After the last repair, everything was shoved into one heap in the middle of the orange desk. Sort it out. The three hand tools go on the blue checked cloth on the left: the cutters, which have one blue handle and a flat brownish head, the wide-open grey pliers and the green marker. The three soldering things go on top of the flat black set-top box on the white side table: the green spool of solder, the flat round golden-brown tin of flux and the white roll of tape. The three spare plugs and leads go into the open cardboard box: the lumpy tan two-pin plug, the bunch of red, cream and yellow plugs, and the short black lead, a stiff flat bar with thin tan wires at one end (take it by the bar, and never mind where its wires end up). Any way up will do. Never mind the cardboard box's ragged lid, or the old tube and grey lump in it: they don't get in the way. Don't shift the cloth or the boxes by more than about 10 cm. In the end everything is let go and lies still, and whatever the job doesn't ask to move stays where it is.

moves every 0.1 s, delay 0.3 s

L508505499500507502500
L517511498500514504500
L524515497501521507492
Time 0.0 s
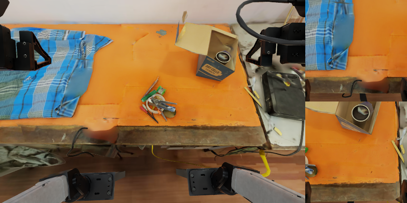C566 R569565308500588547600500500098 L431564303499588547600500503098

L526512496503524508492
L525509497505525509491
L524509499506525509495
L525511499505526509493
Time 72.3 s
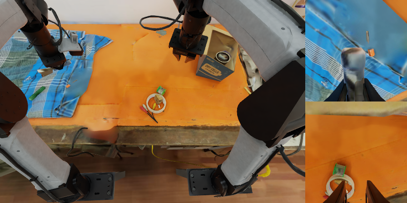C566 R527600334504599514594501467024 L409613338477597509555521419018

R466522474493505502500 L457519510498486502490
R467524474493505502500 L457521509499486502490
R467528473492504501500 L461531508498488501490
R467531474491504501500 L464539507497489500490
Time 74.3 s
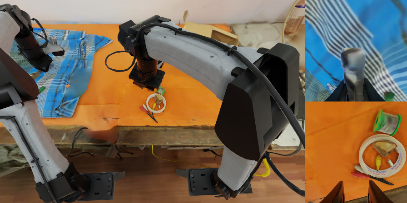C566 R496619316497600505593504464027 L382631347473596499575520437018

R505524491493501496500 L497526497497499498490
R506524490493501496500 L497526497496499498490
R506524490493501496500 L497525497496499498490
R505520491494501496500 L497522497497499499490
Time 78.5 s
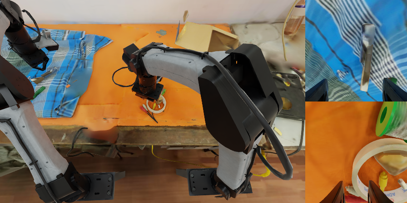C566 R497637314499600501593501463027 L380621347470595505575527439079

R500517500 L501488500502500501500
R500517500 L501489500
R500516500 L500490500502500501500
R500514500 L500489501
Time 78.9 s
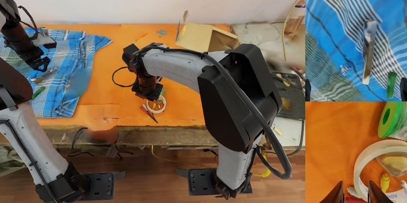C566 R497637314498600501593502463027 L380618347469595506575528439098

R499508501 L501489501502500501500
R499502501 L501492502
L501496501
hold
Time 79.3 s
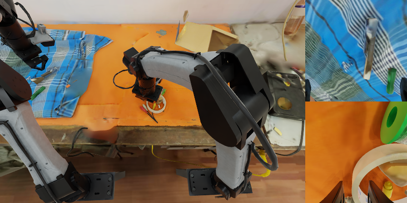C566 R497641314500600499593500463027 L380616347468595507574529440098

hold
hold
hold
R500500500500500500473
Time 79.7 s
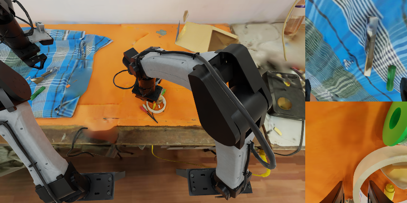C566 R497641314500600499593500463027 L380614346468595507574529440098

R500500500500500500473
R500499500500500500490
R500499500500500500493
R500500500500500500493
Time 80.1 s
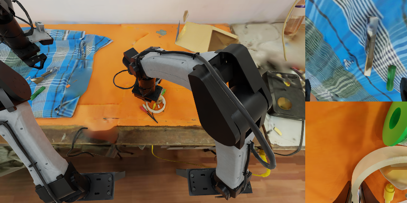C566 R497641314500600499593500463008 L380614347468595507574530440098

R500500500500500500493
R500493500
R500486500
R500473500
R499460502
R498449503
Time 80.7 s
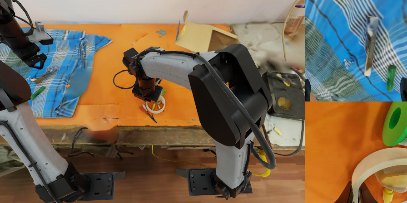C566 R497641314500600499593499463008 L380614347468595507574530440098

R499443502
R501453499
R502465498
R503478497
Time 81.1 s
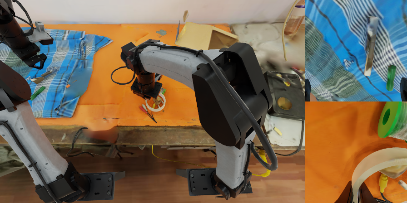C566 R496633315501600498593498463008 L380614347468595507574530440098

R502484498
R500484500
R499484501503500502493
R498484502503500502493
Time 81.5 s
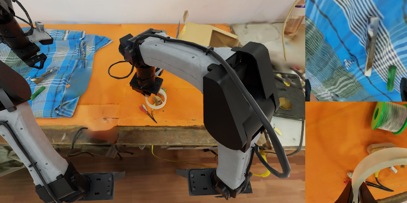C566 R497629314502600497593497463008 L380614347468594507574530440098

R498487503503500502493
R498492502
hold
R500502500
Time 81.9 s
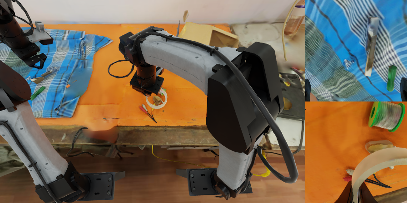C566 R497625314500600499593499463008 L380614347468594507574530440098

R500503500
R500502500
R500502500
R500502500
R500502500
R500502500
R500502500
R500502500
R500502500
R500502500
R500502500
R500502500
R500502500
R500502500
R512500497
R524498494
R537495491
R544487492
R545483495503498502493
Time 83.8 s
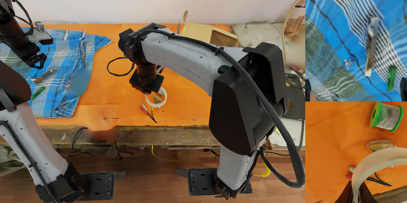C566 R498626313501600498593498462008 L380614347468594507574530440098

R544484494503497501493
R543488492503496501493
R544490492502496500493
R545491493502496500493
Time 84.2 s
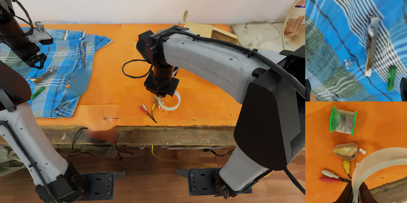C566 R513622310501600498592498460008 L380614347468594507574530440098

R545491494502496500493
R546492493501496500493
R546492493501495500493
R545492493501495500493
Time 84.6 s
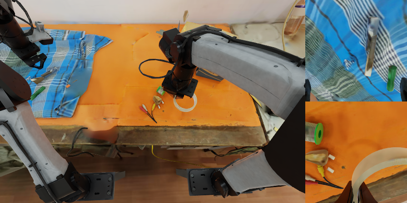C566 R527620308501600499591499459008 L380614347468594507574530440098

R545493492500495500493
R545494492500494500493
R546494492500494500493
R545495492499494500493
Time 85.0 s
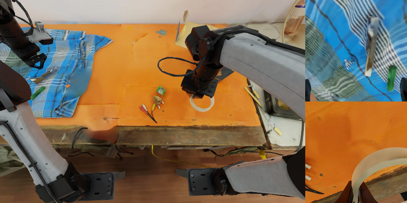C566 R540618308501600501591499459008 L380614347468594507574530440098

R544495493499494500493
R543495494499494500493
R543495495500494500493
R543494497501493500493
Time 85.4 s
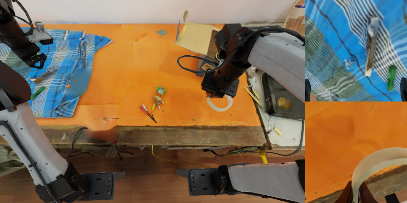C566 R557616308502600501591499458008 L380614347468594507574530440098

R543493500501493500493
R543492504502493500493
R543493507502494500493
R543497507500494500493
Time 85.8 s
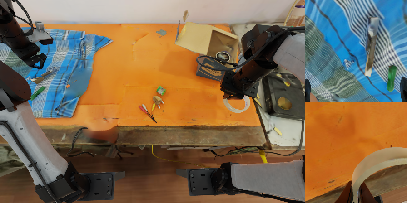C566 R572616307502600501591498458008 L380614347468594507574530440098

R542499507499494501493
R542499507499494501493
R542499508500494501493
R542499508500494501493
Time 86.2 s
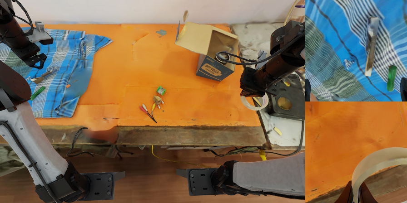C566 R585614309503600503591498458008 L380614347468594507574530440098

R542500509500495501493
R541500510500495501493
R541501510500495501493
R540501511500495502493
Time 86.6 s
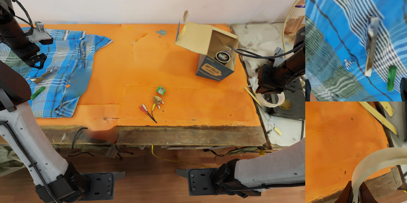C566 R602613312504600503591498459008 L380614347468594507574530440098

R541501511500496502493
R540502511500496502493
R539503511500496502493
R538504511500496503493
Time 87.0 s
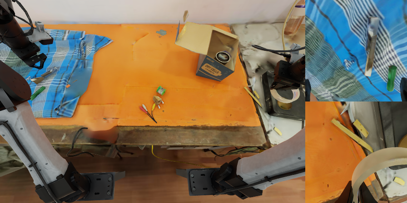C566 R614613316505600503592497460008 L380614347468594507574530440098

R538505512500496503493
R536511512500497503493
R533516510500497503493
R519515505499497503493
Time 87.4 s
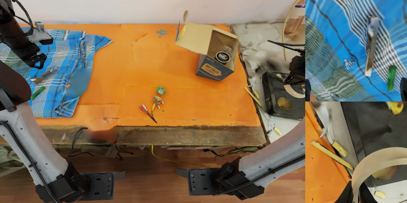C566 R631613322507600505592496460008 L380614347468594507574530440098

R511522502498497504493
R506524500498497505493
R507526502498497504493
R506522502499498504493
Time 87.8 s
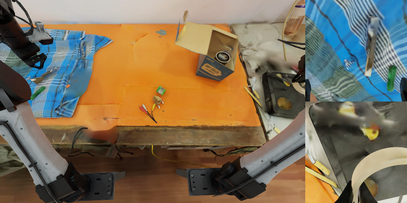C566 R640617325507600504592496461008 L380614347468594507574530440098

R504520502500498504493
R504516502500499503493
R504515502
R503516502
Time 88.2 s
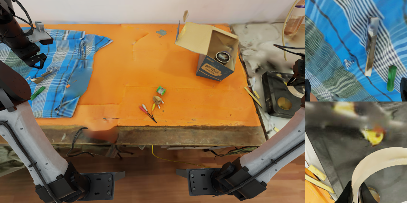C566 R641623325503600501593497462008 L380614347468594507574530440098

R503516501500499503493
R501518500500499504493
R500520499499499504493
R501518500499499504493
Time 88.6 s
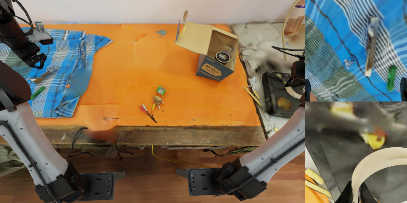C566 R642625326504600501593497462008 L380614347468594507574530440098

R501514499500499503493
R500512500500499503493
R501508500501499503493
R500508499501499503493
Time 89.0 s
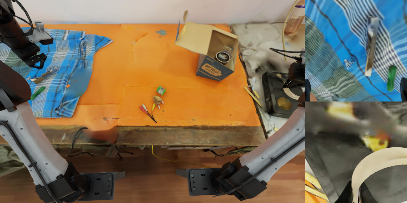C566 R642628326502600499593498462008 L380614347468594507574530440098

R501508499501499503493
R501508499
R500508499
R499507500
R498504501
R498501501
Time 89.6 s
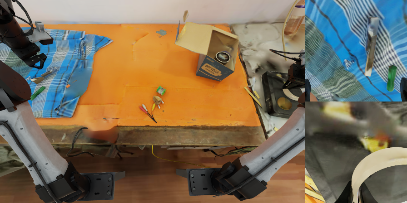C566 R642629325501600499593498462008 L380614347468594507574530440098

R498501500
hold
hold
hold
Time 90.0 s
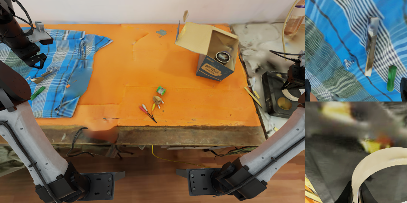C566 R642630325500600500593500463008 L380614347468594507574530440098

hold
hold
hold
R500499500499500500514
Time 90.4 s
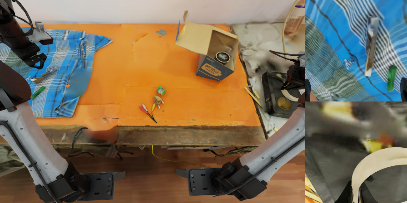C566 R642631325499600500593501463008 L380614347468594507574530440098

R500499500500500500514
R500499500500500500511
hold
hold
hold
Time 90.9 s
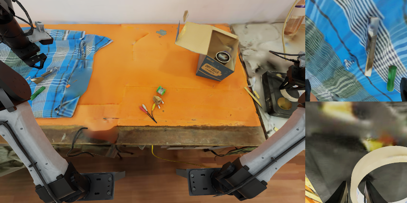C566 R642631325499600500593501463020 L380614347468594507574530440098

R501487500502500497500
R501475501505500494500
R500461500506498494500
R500445501507495492500
R491438502507493492500
R480440500505491494500
R467453498503490496500
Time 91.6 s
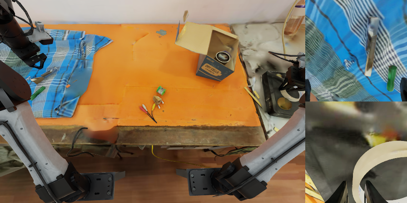C566 R641629324500600500593500464021 L380614347468594507574530440098

R456469496500488499500
R451482494498488501505
R454486496499489500505
R456486496500489499500
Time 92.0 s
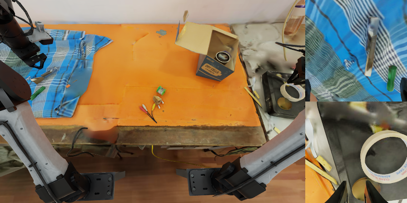C566 R636617324503600504596498471021 L380614347468594507574530440098

R458484498502490497500
R458482499504489496500
R459483499505490496500
R459484499505490496500
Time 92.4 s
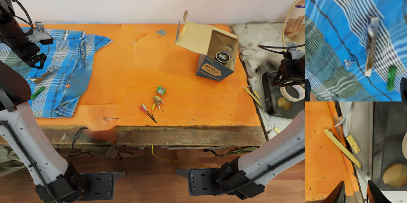C566 R620617321498600498598502482025 L380614347468594507574530440098

R460486499505490496500
R459488499505490496505
R458488498505491496505
R458488498505492497500
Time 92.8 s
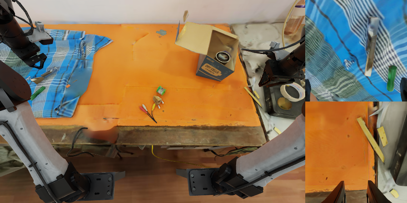C566 R604615319498600497600502495025 L380614347468594507574530440098

R459489498505492497500
R459490498505493497500
R459491497504493497500
R459491496504493498500
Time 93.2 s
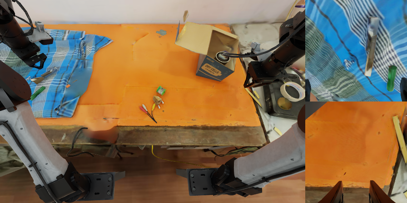C566 R589614318499600498600501507029 L380614347468594507574530440098

R459491496504494498500
R458492495504494498505
R458492495505494498505
R458493495505494498500
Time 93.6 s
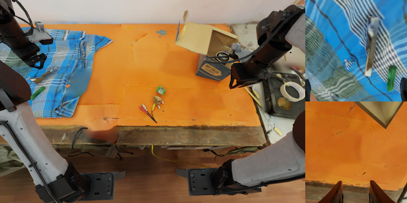C566 R575614317499600497598501519029 L380614347468594507574530440098

R459493495505494499500
R459493496504494499500
R459494496504494499500
R458495495504494499500
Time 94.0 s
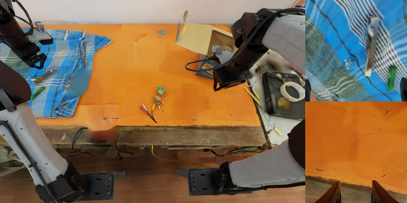C566 R560614315500600497596501529034 L380614347468594507574530440098

R458495494504494500500
R459496494504495500505
R459496494504495500505
R458496495504495500500
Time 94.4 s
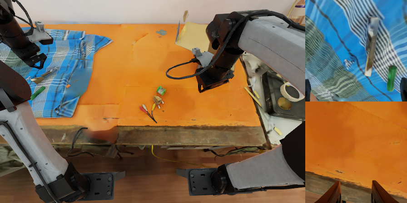C566 R545614313500600497592501540034 L380614347468594507574530440098

R457497496503494500500
R457498498503494500500
R457498500503494501500
R456499500503494501500
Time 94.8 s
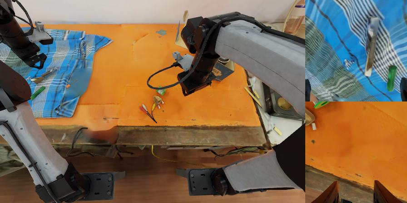C566 R533614310500600498588501547038 L380614347468594507574530440098

R456498500503494501500
R455498500503494501505
R455498499503494501505
R455499498502494501500
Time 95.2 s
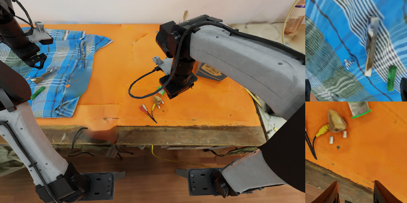C566 R518616308501600498582501557038 L380614347468594507574530440098

R456499497502494501500
R471498498502497500500
R476503498501498500500
R480507498501498500500
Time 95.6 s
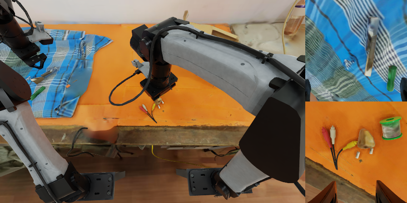C566 R503617307501600499576500565043 L380614347468594507574530440098

R478509499
R482506499
R486506502503500502500
R490506505504501503500
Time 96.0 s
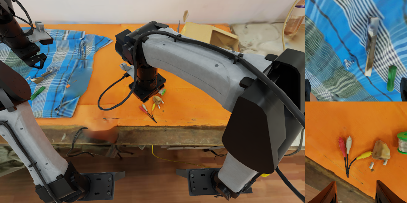C566 R497619306502600498573500568043 L380614347468594507574530440098

R492508505503501502500
R494511502
R496512499
R496513498
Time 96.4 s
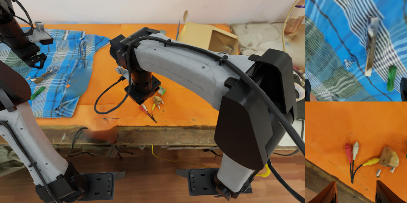C566 R494622306501600499572500569043 L380614347468594507574530440098

R496512498
R495511499
R496508499
R496505499
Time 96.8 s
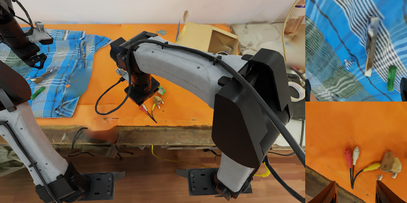C566 R494624307501600499572500569043 L380614347468594507574530440098

R497504498
R498503498
R499502498
hold
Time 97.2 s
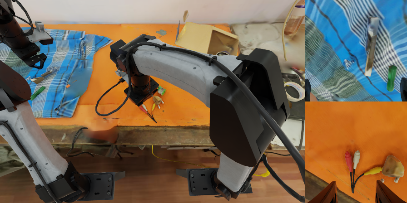C566 R493626307501600499573500569043 L380614347468594507574530440098

hold
hold
hold
R500510499
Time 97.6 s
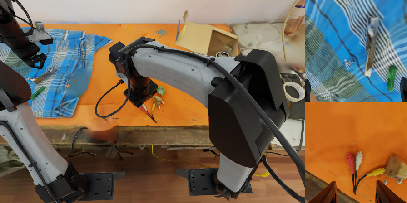C566 R492627306500600499573500568043 L380614347468594507574530440098

R500520499
R500527499501501500500
R498527501
R497522503
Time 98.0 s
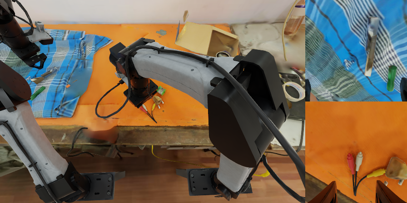C566 R493629306501600499573500568043 L380614347468594507574530440098

R496518505
R496514505502501501500
R497513504
R499511502
